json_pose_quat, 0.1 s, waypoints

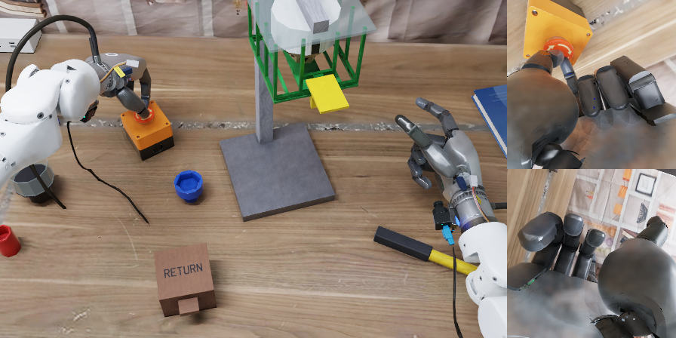R 659 -193 162, 51 85 12, -78 40 48, 96, tips -66 -105 238, -68 -224 234, -11 -127 172, 11 -127 167, 23 -134 139. L 734 257 85, 0 -1 -100, 97 22 0, 0, tips -61 160 214, -64 166 216, -32 148 128, -13 150 125, 2 166 111. Camera -5 -6 892, 60 6 -80, 7 -100 -2
{"right": {"position": [0.659, -0.193, 0.162], "rotation": [0.539, -0.173, 0.639, 0.520], "gripper": 0.096, "thumb": [-0.066, -0.105, 0.238], "index": [-0.068, -0.224, 0.234], "middle": [-0.011, -0.127, 0.172], "ring": [0.011, -0.127, 0.167], "little": [0.023, -0.134, 0.139]}, "left": {"position": [0.734, 0.257, 0.085], "rotation": [0.004, 0.623, 0.783, -0.001], "gripper": 0.000, "thumb": [-0.061, 0.160, 0.214], "index": [-0.064, 0.166, 0.216], "middle": [-0.032, 0.148, 0.128], "ring": [-0.013, 0.150, 0.125], "little": [0.002, 0.166, 0.111]}}

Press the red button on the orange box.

{"left": {"position": [0.733, 0.257, 0.081], "rotation": [0.000, 0.619, 0.785, -0.002]}}
